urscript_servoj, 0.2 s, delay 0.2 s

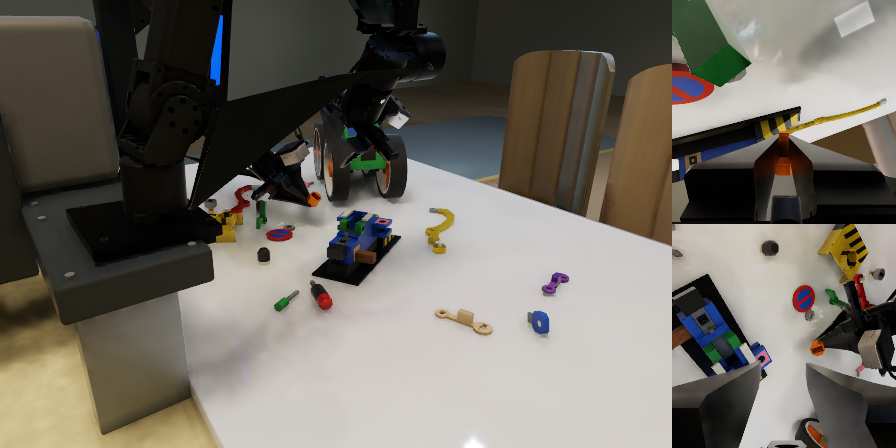R joints 2 106 60 -41 -33 -1, 309 -147 198, 0 56 -83, -5 83 56, 32. L joints -18 140 46 55 29 41, 374 33 57, 45 -67 -60, 89 38 24, 8. Camera -146 -737 383, 56 74 -37, 79 -61 0
servoj([0.0399, 1.8464, 1.0419, -0.7095, -0.5728, -0.0152]) # right
rq_move(160) # right
servoj([-0.3216, 2.4507, 0.8052, 0.9576, 0.5058, 0.7174]) # left
rq_move(232) # left

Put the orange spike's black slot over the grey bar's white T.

servoj([0.1036, 2.1355, 1.2485, -0.8109, -0.8154, 0.0552]) # right
rq_move(147) # right
servoj([-0.3017, 2.4657, 0.7734, 1.0738, 0.7079, 0.9810]) # left
rq_move(255) # left
